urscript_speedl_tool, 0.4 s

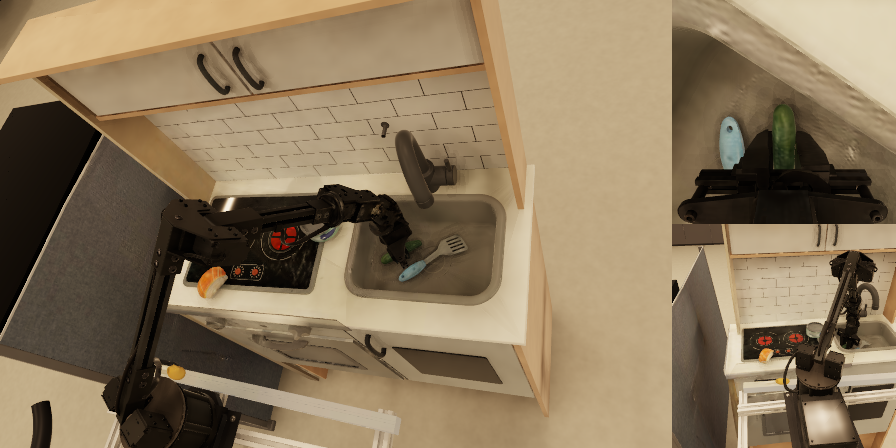R -207 750 394, -1 100 1, -35 -1 94, 17. Camera 767, -34 80 50, 92 40 0

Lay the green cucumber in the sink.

speedl(in_tool([0.002, -0.001, -0.002, 0.00, 0.01, 0.00]), a=5)
rq_move(50)
